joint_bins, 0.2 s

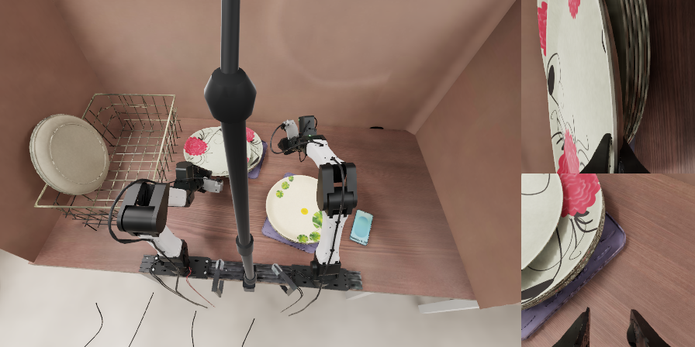R joints 10 118 90 -22 -24 -15, 515 -91 132, 51 49 -71, 57 -81 -15, 21. L joints 1 91 26 31 16 98, 382 212 70, 80 -26 -54, -53 12 -84, 3. Camera -180 -30 964, 54 2 -84, 8 -100 2

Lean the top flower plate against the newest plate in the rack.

128 128 128 128 128 128 53 128 115 134 111 128 128 0
